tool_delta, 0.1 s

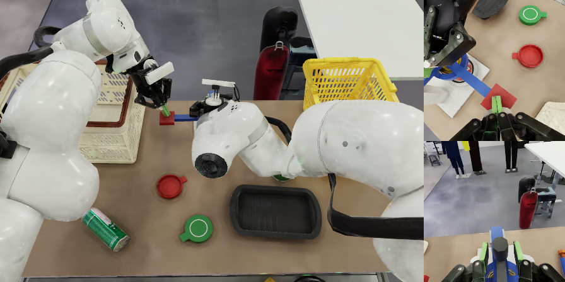R 21 703 628, 4 43 90, 100 0 -5, 42. L -125 715 595, 42 82 -39, -68 0 -73, 0. Camera 864, 1 82 57, 100 -2 0

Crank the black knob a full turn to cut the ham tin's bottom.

R495499484500500500540 L495500507500500500501
